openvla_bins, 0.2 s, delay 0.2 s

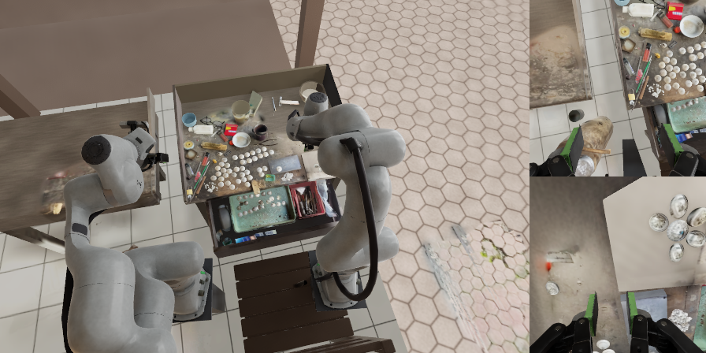R 202 -149 1394, 0 45 89, 9 89 -45, 36. L -397 -55 997, -3 1 100, 100 -7 3, 88. Camera 1238, 0 -47 -88

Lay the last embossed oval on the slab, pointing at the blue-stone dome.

121 114 139 127 123 118 105 128 128 128 128 128 128 255
